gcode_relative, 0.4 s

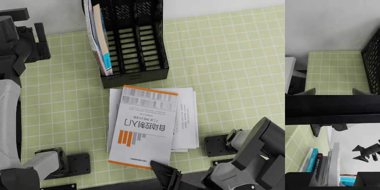R -38 -13 116, 47 88 -11, 7 8 99, 18. L 333 308 241, 74 2 -68, 1 -100 -2, 74. Camera -87 31 978, 31 -4 -95, -13 -99 0

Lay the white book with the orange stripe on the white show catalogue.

T1 G91 G1 X-0.6 Y-0.4 Z0.3 A0.2 B0.1 C0.0 S0.0
